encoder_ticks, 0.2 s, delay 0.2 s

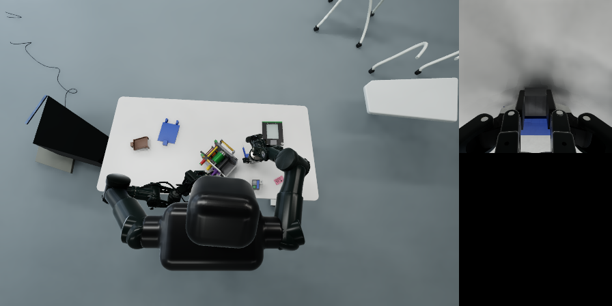R joints 80 -9 -37 58 -37 34 -16, 383 -185 15, 5 1 -100, -27 96 0, 24. L joints -41 27 12 -109 112 10 38, 280 37 92, 54 -57 -62, -66 -74 10, 20. Camera 10 -45 1283, 31 0 -95, 2 -100 1
2957,1946,1625,2707,1632,2438,1864,24,1577,2351,2184,812,3327,2162,2482,20

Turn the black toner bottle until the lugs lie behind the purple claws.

2957,1946,1625,2707,1632,2438,1864,0,1630,2330,2143,801,3406,2084,2548,10
